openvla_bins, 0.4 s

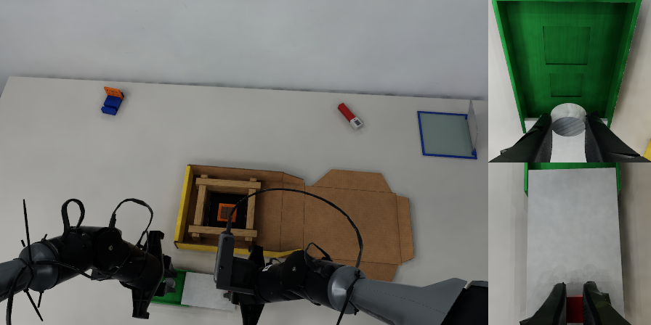R -24 238 761, -51 34 79, 11 -88 46, 10. L -139 220 757, 34 46 82, 10 -89 45, 20. Camera 821, 0 -46 -89

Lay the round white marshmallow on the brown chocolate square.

128 128 128 128 128 128 0 147 84 81 135 139 138 46
